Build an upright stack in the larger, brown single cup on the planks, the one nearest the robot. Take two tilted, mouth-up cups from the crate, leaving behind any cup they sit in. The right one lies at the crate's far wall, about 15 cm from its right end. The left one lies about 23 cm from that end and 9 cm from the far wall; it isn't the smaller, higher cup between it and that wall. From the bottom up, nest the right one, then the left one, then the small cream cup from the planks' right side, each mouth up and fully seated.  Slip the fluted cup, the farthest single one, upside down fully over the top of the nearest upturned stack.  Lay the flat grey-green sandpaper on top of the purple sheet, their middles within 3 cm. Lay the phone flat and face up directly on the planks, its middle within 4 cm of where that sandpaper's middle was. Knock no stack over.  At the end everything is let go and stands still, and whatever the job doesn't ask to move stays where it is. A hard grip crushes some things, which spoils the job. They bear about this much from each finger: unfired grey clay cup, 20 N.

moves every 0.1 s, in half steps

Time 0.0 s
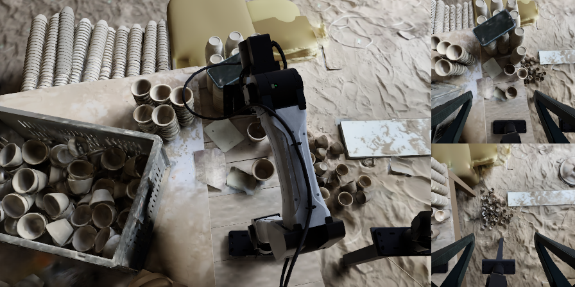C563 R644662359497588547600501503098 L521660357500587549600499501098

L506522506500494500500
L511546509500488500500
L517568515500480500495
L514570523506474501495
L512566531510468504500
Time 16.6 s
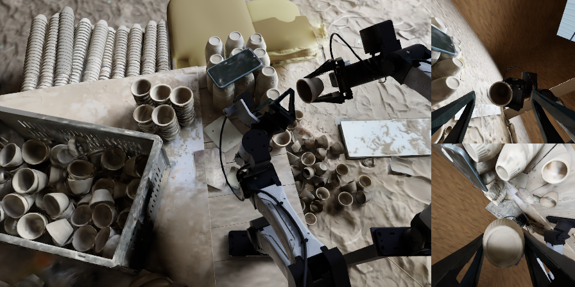C563 R558673375411545494537564433062 L537664365544492589540413473087

R484548514559478468500 L422554463452462524495
R488554516564478464500 L414560461448458527495
R492556516565476463500 L400564452439456530495
R494554517566476461500 L391568444432456533495
R496550521567474459500 L380572435421458536495
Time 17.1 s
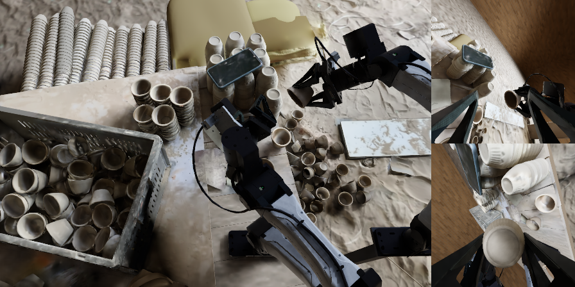C563 R554680376421562502558575467062 L516663357513520597562422508079

R495548523567472459500 L376576426412464535495
R499544525567470459500 L374580415404474530495
R500542526567468457500 L373578405397482526495
R502536527565466456500 L377574398395496515495
R504532528565466456500 L381566396394506508495
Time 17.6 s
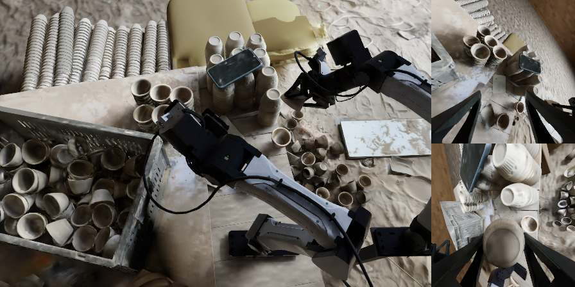C563 R551687377435575514576564509062 L483668345484567573569455557070

R505528526562464453500 L380558405409506495495
R508526526561464451500 L383548416425504489495
R508524526561464451500 L380536435450494481495
R509524524559464450500 L376528454471484478495
R510522525557464450500 L375532470487476475495
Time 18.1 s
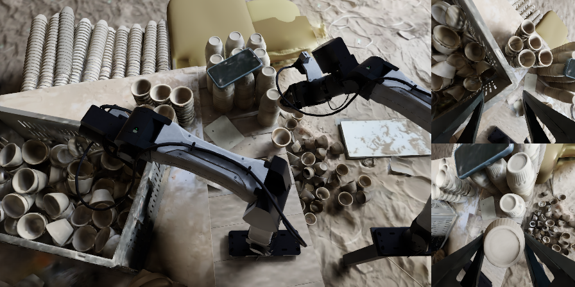C563 R550690378451582528582533547062 L451672335482587546564475573061

R509520527555464449500 L374538479497472475495
R509520527547472458500 L393568483501472472495
R509518527538478465500 L407594483503472472495
R511518523525488475500 L431614483507476474495
R512516519515494483500 L435616488508480479495
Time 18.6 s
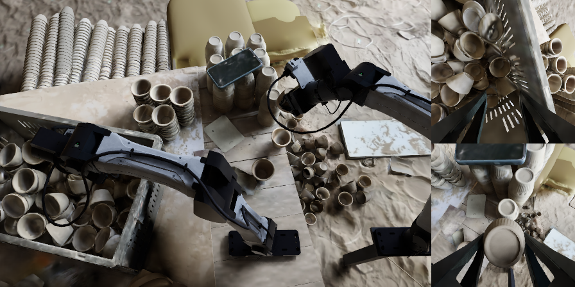C563 R550691380460583539576506565062 L427686331484589543549470582052

R509516515509498489500 L449598492509484485495
R507516511505500491500 L462586497508486486495
R507516511504502493500 L483560501506490487495
R505518510504502493500 L498538503505494489495
R505516508501502494500 L506528501505496489495
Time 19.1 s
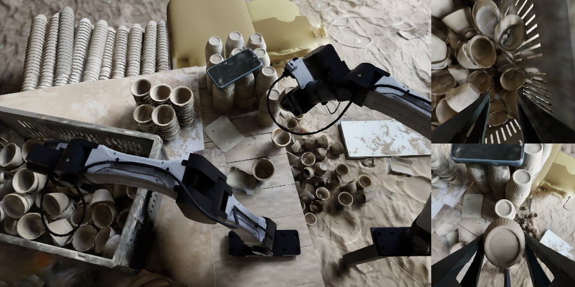C563 R551692381462583542575501566062 L419695330481588544544468584043

R504512505 L512528500504496486495
R501506503 L514528499503496483495
L517528499503496483495
L515528498501498484495
L515524498499498486495
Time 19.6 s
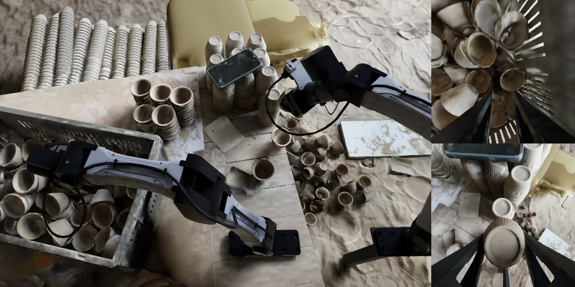C563 R551693382464583542576500565062 L420697331484588545542465584034

L510514499499500490500
L507504500
L503498499
L500494500
L497494501
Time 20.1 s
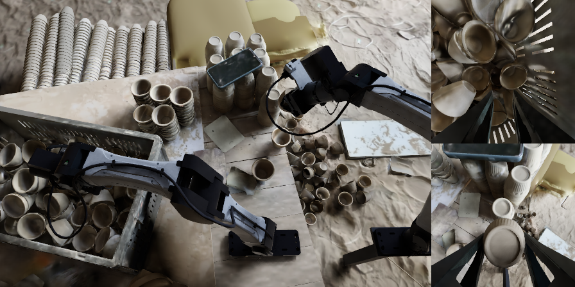C563 R551693382464583542576500565062 L422699330488589545540463584032

L497494501
L496494500
L496494500
L496494500
L497494501
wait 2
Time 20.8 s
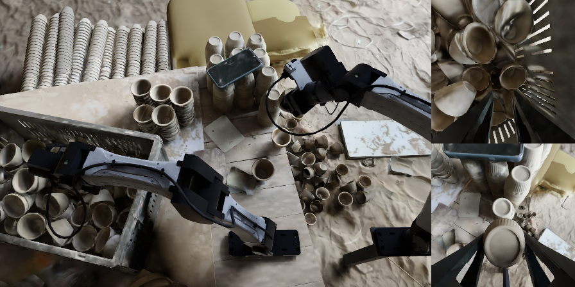C563 R551693382464583542576500565062 L421699330487588545540463584032

hold
R486496515501500503500 L499520506
R475494529500500504500 L500542512
R460494546499500506500 L499556516
R454500552494500506500 L500556519501500503500
R464516543492500505500 L493542524500500507500
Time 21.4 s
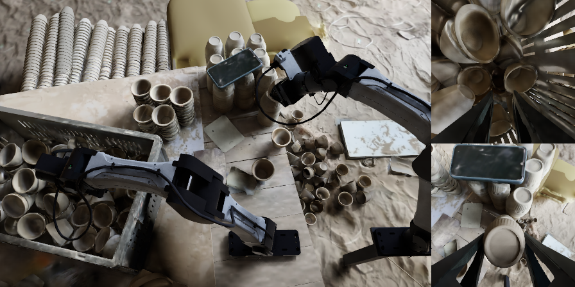C563 R542691390460581544575501566062 L422707331489589545540463584032

R477532530491500504500 L489538529500500507500
R496548510491500499500 L489532529500500507500
R504546505493502500500 L490534524
R507536504 L495536516
R507534504 L496530510
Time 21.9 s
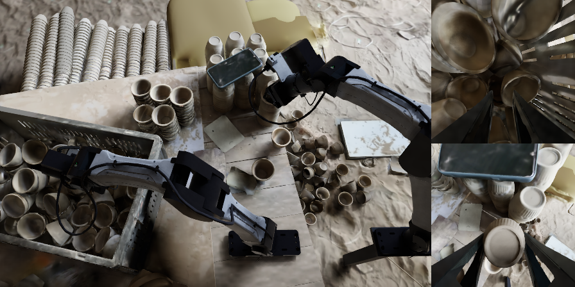C563 R540698391461583540574503567062 L420710335485587546541463583032

R506528506 L501526506
R505524508 L502522504
R505516508 L505522503
R505514508 L505520503
R506518506 L505520503
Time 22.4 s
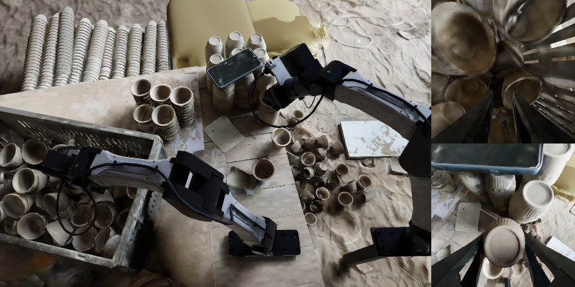C563 R539702392461582541574503567062 L419711335485587546541463583032

R507522504 L505518503
R510522504 L503514502
R507512504 L501508498
R507508504
R506504501500502504516
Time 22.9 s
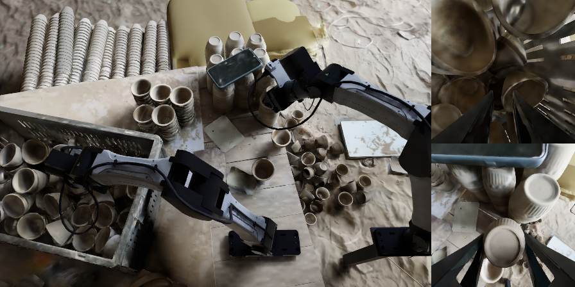C563 R540704392461582541575503566065 L420713336486588545541464584032

R506504501500502504516
R507504500498502503509
R509500501
R509498501
R509496501
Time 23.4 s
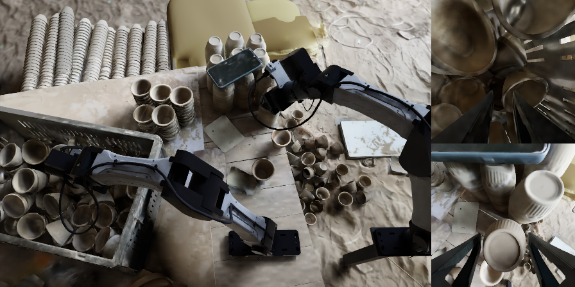C563 R540706392460582540575504566077 L420713336486588545541464584032

R507494500
R503488499
R500486500
R500486500
R500490500
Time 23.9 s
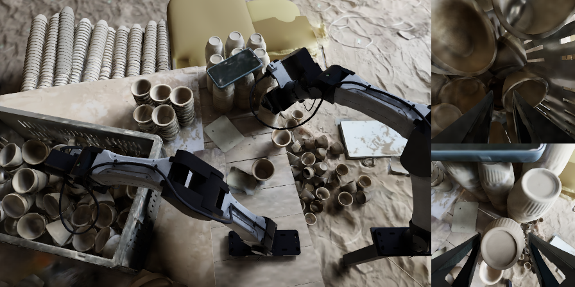C563 R540706392460582540575504566077 L420713336486588545541464584032

R500494500
hold
hold
hold
L502500501501500498469
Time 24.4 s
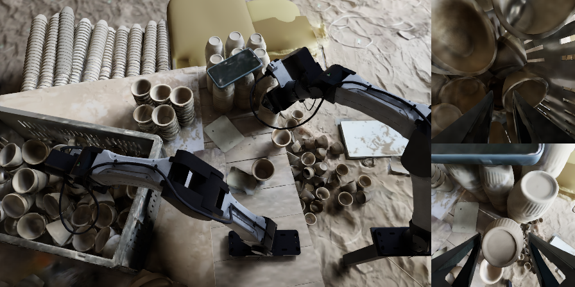C563 R540705392460582541575505566077 L420713336486588545541464584022

L502500501500500500469
L500500500500500500489
L499502497
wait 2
R502480497 L505482491
R503458495 L511464486
R511434490 L516440482
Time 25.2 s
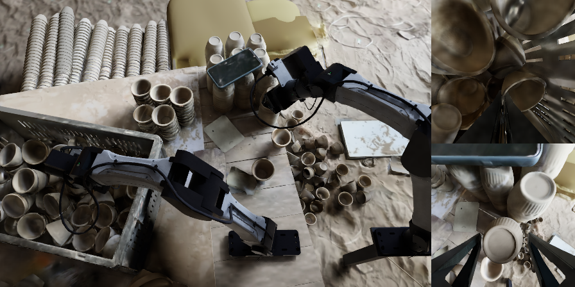C563 R541703392460582540575504566077 L420713336486588546541463584005

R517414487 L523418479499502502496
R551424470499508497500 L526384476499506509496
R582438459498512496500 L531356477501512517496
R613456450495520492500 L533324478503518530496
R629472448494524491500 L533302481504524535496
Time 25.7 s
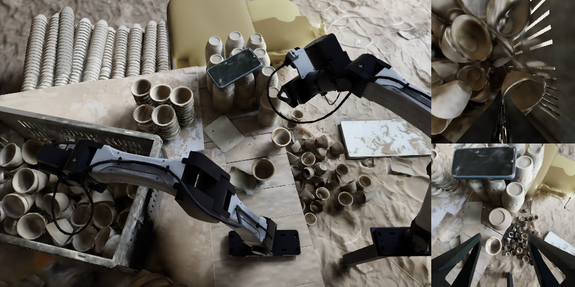C563 R552686386460581544578505562077 L424697332485588544545467583002

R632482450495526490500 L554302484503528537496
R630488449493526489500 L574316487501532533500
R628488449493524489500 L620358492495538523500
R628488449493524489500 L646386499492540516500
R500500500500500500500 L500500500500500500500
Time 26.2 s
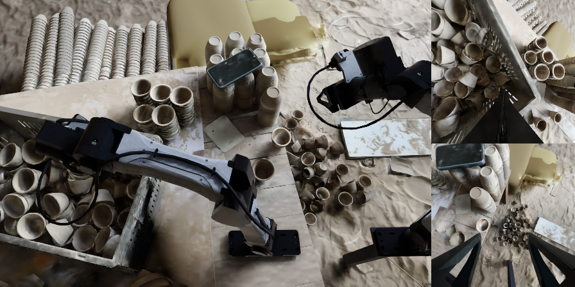C563 R577678376469581549587504549077 L437669329477586546563477574000

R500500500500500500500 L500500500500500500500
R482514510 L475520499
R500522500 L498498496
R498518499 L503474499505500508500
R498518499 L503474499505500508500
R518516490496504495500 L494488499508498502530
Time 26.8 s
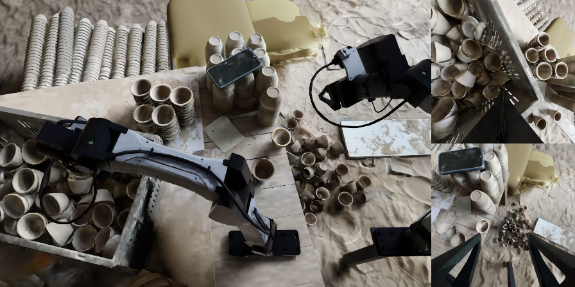C563 R576677377468581550587504550077 L435673329480587544562476575005

R540514480494506494500 L484502495512494496530
R566508470493512493500 L474522493516492489520
R582498466494516491500 L464540497520490482500
R587496462494516491500 L460558501522492476500
R586502459490516489500 L457570504524490473500
